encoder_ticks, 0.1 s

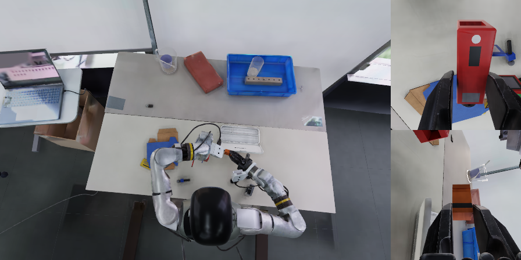R joints 9 -69 6 -26 -15 -22 11, 259 -112 144, 66 70 -29, 42 -2 91, 17. L joints -108 29 -89 -1 -30 65 -76, 253 27 132, -10 9 -99, -97 20 11, 26. Camera 43 50 1084, 32 0 -95, 3 -100 1
2152,1266,2120,1749,1879,1792,2170,17,823,2381,1037,2036,1705,2790,1186,26

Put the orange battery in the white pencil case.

2137,1165,2046,1800,2074,1786,2280,0,823,2381,1037,2036,1705,2790,1186,0
